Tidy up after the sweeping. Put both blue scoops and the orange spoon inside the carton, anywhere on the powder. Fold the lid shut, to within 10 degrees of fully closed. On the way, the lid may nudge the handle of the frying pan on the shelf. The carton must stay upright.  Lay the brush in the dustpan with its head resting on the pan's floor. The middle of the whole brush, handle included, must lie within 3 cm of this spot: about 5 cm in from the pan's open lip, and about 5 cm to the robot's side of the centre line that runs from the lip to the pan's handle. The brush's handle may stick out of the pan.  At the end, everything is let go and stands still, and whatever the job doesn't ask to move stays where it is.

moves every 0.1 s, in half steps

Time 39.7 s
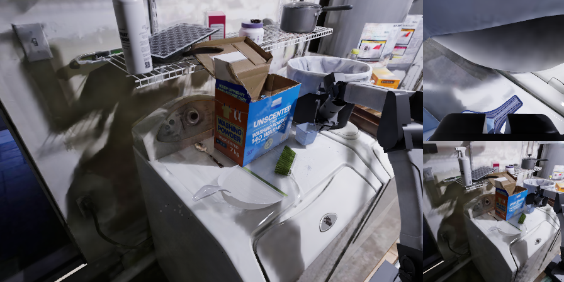C535 R604625448510579560596508474001

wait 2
R501462498506500500500
R503426495512498499500
R513388480518492497500
R524350465525486493500
R531310444533476491500
R536296431538470488500
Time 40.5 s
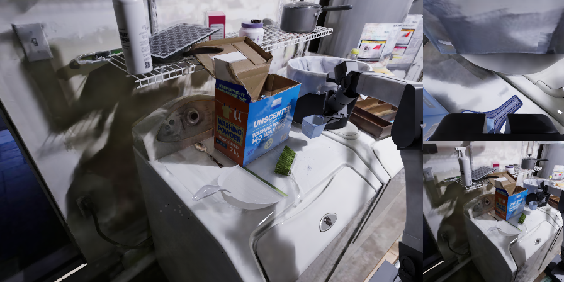C535 R607609442507575566598508481001

R507302440539466490500
R476318455535464491500
R440338474531464492500
R416350481525464493500
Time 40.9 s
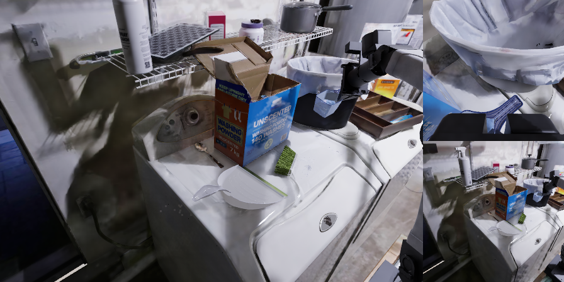C535 R607583437500561579600506495001

R395346480530466494500
R389336477534466497500
R381348481539470498500
R377354487543472499500
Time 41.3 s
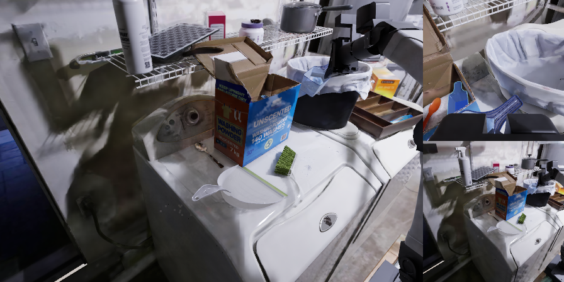C535 R589563438487549586599504513001

R366382500543476497500
R357398515545480497500
R371426521542486493500
R390458531535492493500
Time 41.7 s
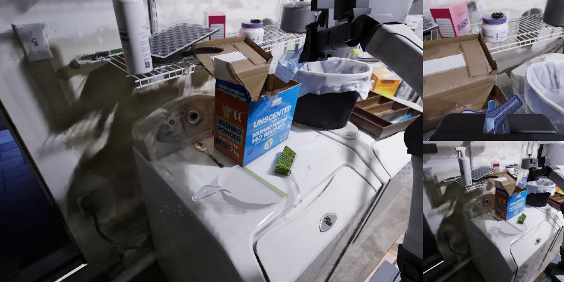C535 R565551437473534590596500528001

R424492532524496490500
R448514532515500488500
R477512523510502489500
R493502514509504494500
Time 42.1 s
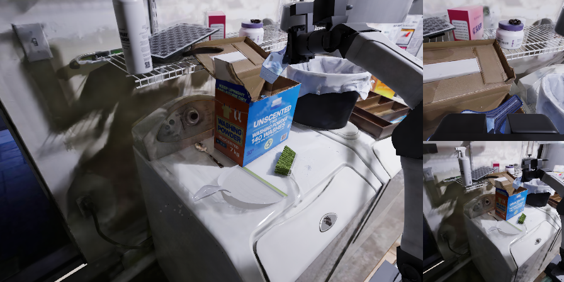C535 R555554441472531591595494532001

R502490508507504496500
R503486505508504498500
R501488504508504498500
R501488504506504500500
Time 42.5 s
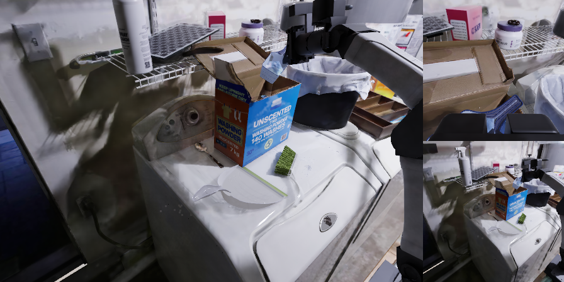C535 R556554442473529592595492530001

R499490502506502500500
R498494499
R497498497
R498494494
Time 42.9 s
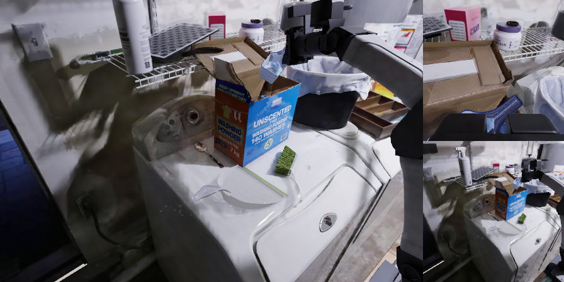C535 R555555442474529592595492530001

R500486494
R503484495
R503486495
R503486495
R482504496501496496500
R463520499499494490500
R432554501495486481500
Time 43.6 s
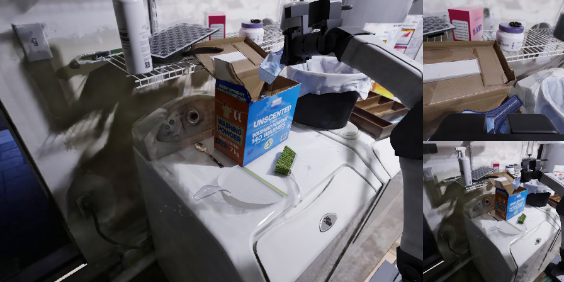C535 R553554441473528592594489531001

R411590507490482471500
R407622516485480467500
R415644524480482462500
R434642524478484464500
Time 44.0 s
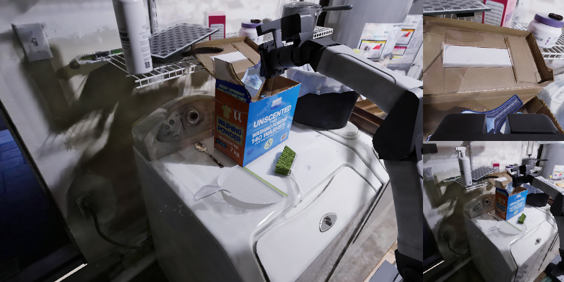C535 R537567442466536587588478543001

R453628517479488466500
R467610507480490470500
R471598501481490474500
R479590497482492478500
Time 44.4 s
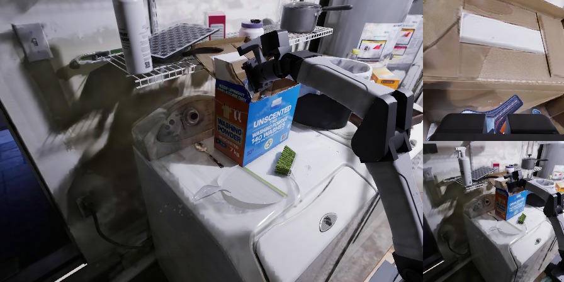C535 R530580442466545582582471550001

R484590496482492480500
R493576498483496484500
R498562501486498487500
R500554500487500491500
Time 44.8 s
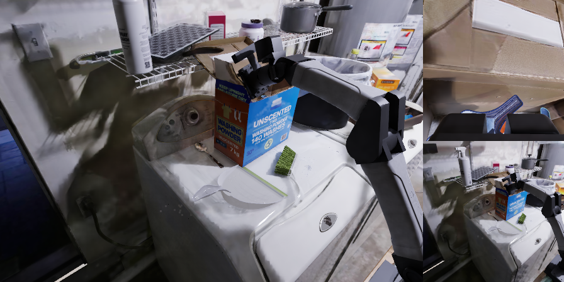C535 R529584442466549580579469553001

R501546502490500492500
R501542502490500492518
R501542502490500492518
R500540500490500494513
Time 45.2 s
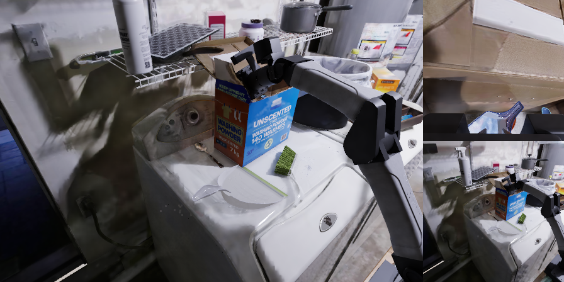C535 R529586442467551579579469553021

R501536498490500494500
R501524498493500496500
R501512498
hold
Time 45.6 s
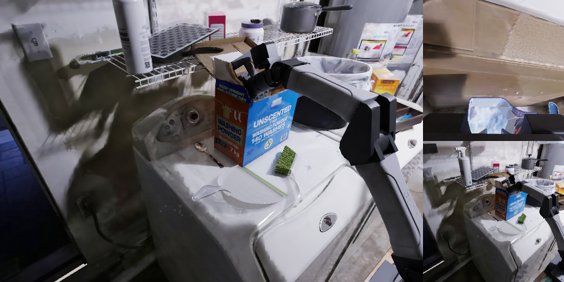C535 R529591442468555577578469555019

R500492500
R499490502
R498490501
R498492501
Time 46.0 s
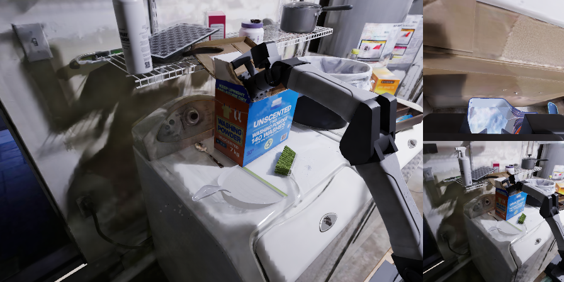C535 R529590442468555577578469554019

R500496500
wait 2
R497472490504504507500
R493446481506506515500
R494424470508512523500
R495398464510514529500
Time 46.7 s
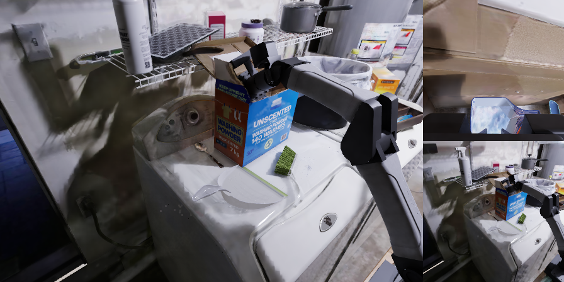C535 R528589440468555578580471553019

R511378462512518532500
R526372464515520533500
R553382459512524530500
R571394457509526527500
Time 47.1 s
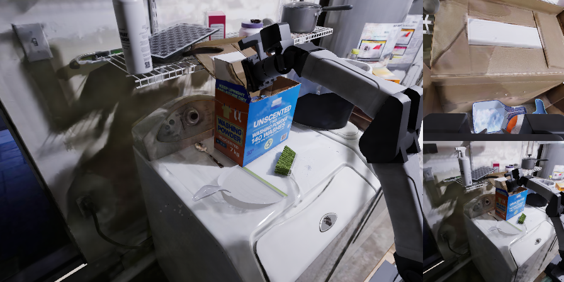C535 R531573434469547583587479545019

R583420439501532520500
R591442422496538516500
R594482409484544510507
R590516400475548507507
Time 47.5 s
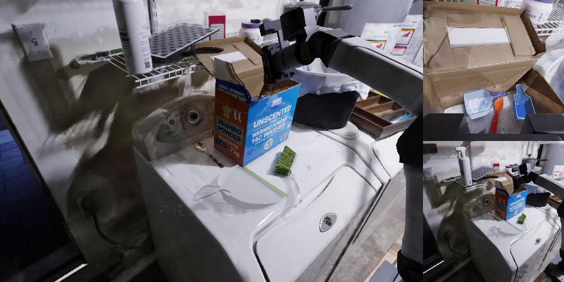C535 R543564423480546586594485531023

R587570399460558506529
R582614396448566505523
R573654398437572510536
R569674401432576516520
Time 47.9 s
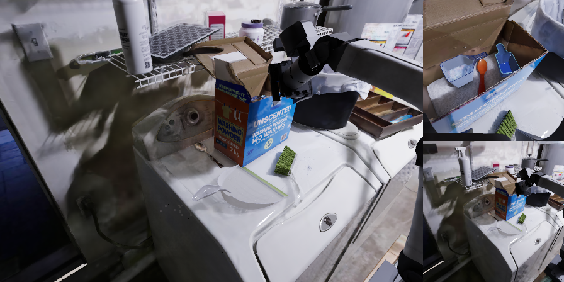C535 R553579409502565576600492505067

R559678416431576522514
R548678432432576526500
R533664458439570526500
R519652468441564528500
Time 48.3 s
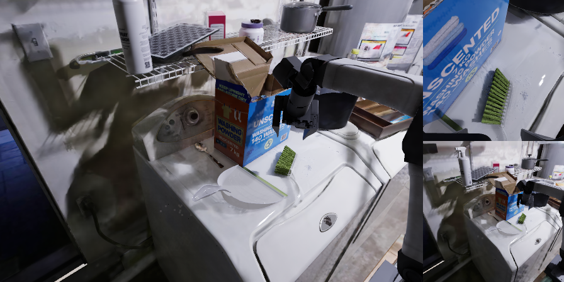C535 R560604401517586549596496473074

R502620475451550527500
R492592479461542527500
R490550484476528521500
R491522488488518516500
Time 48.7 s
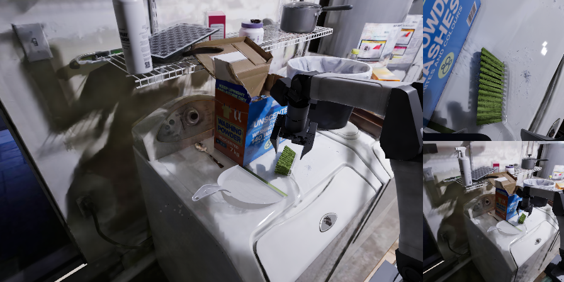C535 R561617399517594529590497456074

R494506491493512512500
R497504495494508510500
R499504496496506507500
R501504496495506505500
